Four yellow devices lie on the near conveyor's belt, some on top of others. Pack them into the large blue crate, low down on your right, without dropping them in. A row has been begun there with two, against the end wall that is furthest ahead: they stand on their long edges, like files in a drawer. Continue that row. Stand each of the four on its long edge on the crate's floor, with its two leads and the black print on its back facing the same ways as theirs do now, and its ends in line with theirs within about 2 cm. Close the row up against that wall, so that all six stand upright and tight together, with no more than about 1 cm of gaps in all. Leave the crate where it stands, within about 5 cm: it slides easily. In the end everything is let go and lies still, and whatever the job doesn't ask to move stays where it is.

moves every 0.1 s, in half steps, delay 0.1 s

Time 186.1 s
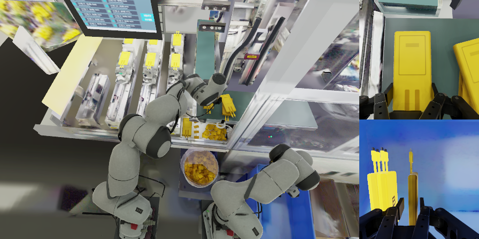C559 R684862313501600500477501403038e628697309 L550743426503596527600500491069e468652322

R479306494498500504506 L418426366485584511490
R467280492499500508500 L411446354487592511490
R455268493499500510500 L408460350489594511490
R435268493499494516500 L417472354491596511490
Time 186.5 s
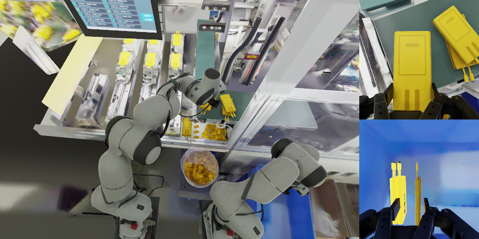C559 R688840314504600501478502402048e622680308 L544732413509598519588501453069e460643313

R417274492498490520500 L425480359493596509490
R387286496500478532500 L436490368494596506490
R364296500503468542500 L444496374494596506490
R340320504510456551500 L453504379496598506490
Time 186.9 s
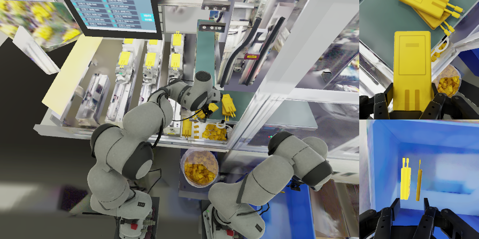C559 R684809316495600502488501401048e609658304 L537730397513599510557501418069e455635300

R330340503514446557500 L459508383494598504490
R324370501523440560500 L465514384494598504490
R325394499527436560500 L467516388494596502490
R331416499533438560500 L474522394494596500490
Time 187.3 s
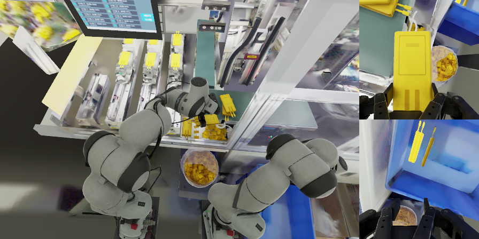C559 R663787320468594507513512402048e599644294 L534733384514599502513500401069e454633292

R336430500534438558500 L478524395492596501490
R342436504540442557500 L484528397492598499490
R346436510544446557500 L490530396492598497490
R351434513551450558500 L496534398491598493490
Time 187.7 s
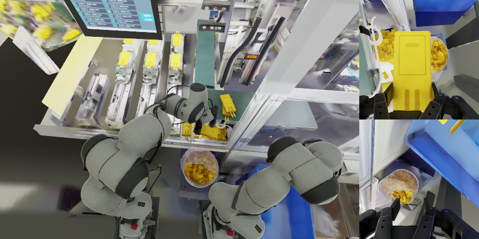C559 R640778321440579509537538415048e597642290 L533738373513599493467498406069e454632288

R355434513553454558500 L498534400491598493490
R357436513557458558500 L505536401489596491490
R359440513559462558500 L511540405489596489490
R356442511563468557500 L527546408487596487490
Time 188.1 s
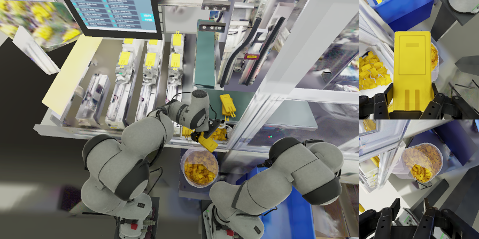C559 R619769325418556512540571442048e599643290 L534744363512598486428498431069e454632288

R354442511563472557500 L539552411487598485490
R342446510562478555500 L560560417487596483490
R330448509560482552500 L578566424487594481490
R336460506543488541500 L588564441489584481490
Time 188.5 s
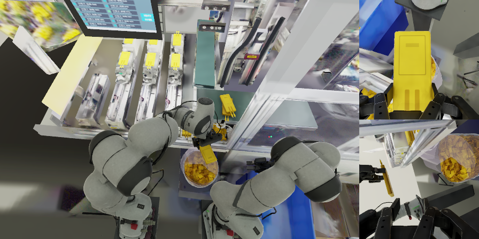C559 R599762330405528514524594477048e602646292 L540753351509597477404501471069e457634293

R346470502526492530500 L591560457491574483490
R379478497511494517500 L574546470491556487490
R409482493501496510500 L557532480493542488490
R443486488 L535514489495528492490
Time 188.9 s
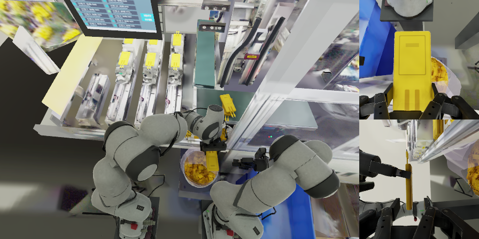C559 R579760332402510514510599496048e602647294 L552762345506595470400507503069e462638303

R465488487494498498500 L518500495498518494490
R479488486494498496500 L508490495498512496490
R483486485492498497500 L501486492500510498490
R483486485492498497500 L499486490500508498490
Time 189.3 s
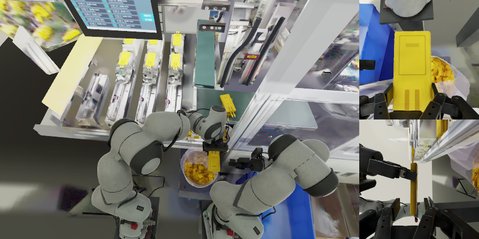C559 R576760333401509514508600497048e602647295 L555764345507595469401510509069e464641308

R483488485492498497500 L497488488500508498490
R485490485492498497500 L495490490498506500490
R489492489492498499500 L493490492
R495494492494498498500 L490492497
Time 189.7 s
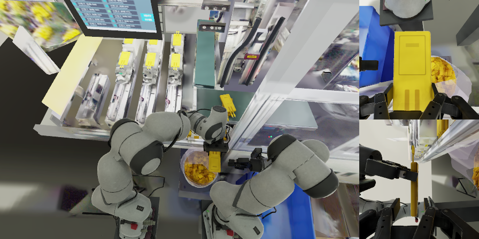C559 R574758332401510514509599496048e600645294 L556764344507595469401511512069e464641308

R500498494 L490492497
R502502496 L490492499
R504504496 L494494498
R504504496 L496496498
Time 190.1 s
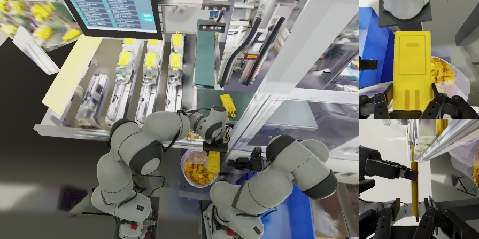C559 R573757331402511514510599494048e598644293 L555763344506595468401510513069e464641308

R502504496
R502504498
hold
hold
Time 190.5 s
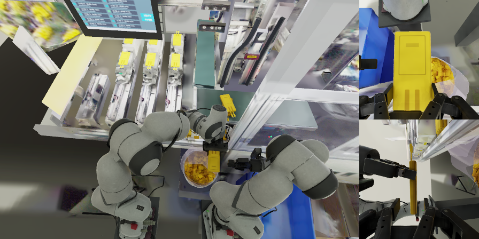C559 R573758331401511513510599493048e598644293 L555763344506595468401510513069e463641307

hold
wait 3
R502502502
R504500504
R504500504
